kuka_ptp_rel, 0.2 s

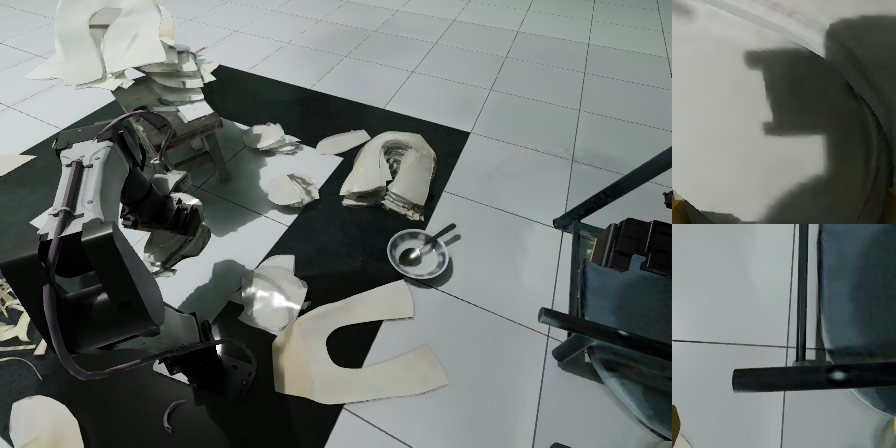R joints -4 73 95 -84 1 2, 259 -330 298, 46 -5 -89, -10 -99 0, 93. L joints 40 73 68 -76 6 31, 187 448 169, 19 2 -98, 16 -99 1, 71. Camera -116 -7 701, 61 21 -77, 32 -95 -1

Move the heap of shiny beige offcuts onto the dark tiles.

R: GRIP(93.2)
L: PTP_REL {A1 -13.53, A2 -6.06, A3 -2.95, A4 -2.35, A5 -2.23, A6 -13.84}
L: GRIP(65.3)
